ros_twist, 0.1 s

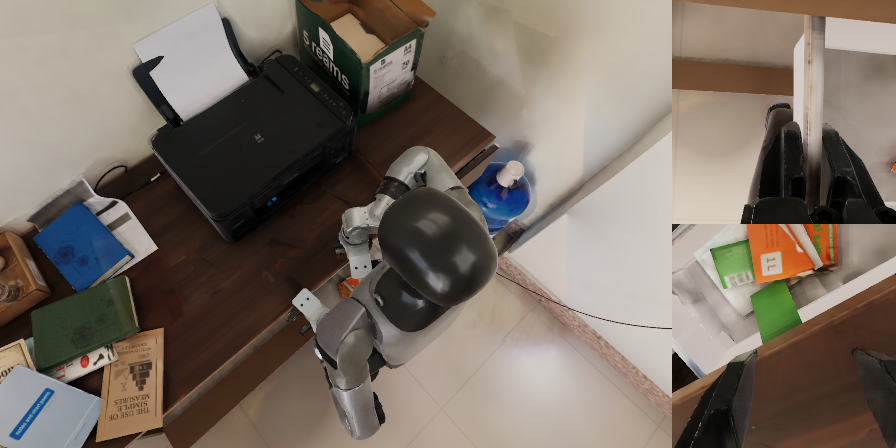R 165 -18 39, 0 0 -100, 42 91 0, 56. L 113 130 -65, 46 -2 -89, 14 -99 9, 7. Camera -69 200 896, 34 -25 -91, -58 -81 0

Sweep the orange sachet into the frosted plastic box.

right_twist: {linear: {x: 0.022, y: -0.021, z: 0.052}, angular: {x: 0.05, y: 0.01, z: 0.00}}
right_gripper: {position: 0.056}
left_twist: {linear: {x: 0.000, y: 0.000, z: 0.000}, angular: {x: 0.00, y: 0.00, z: 0.00}}
left_gripper: {position: 0.000}
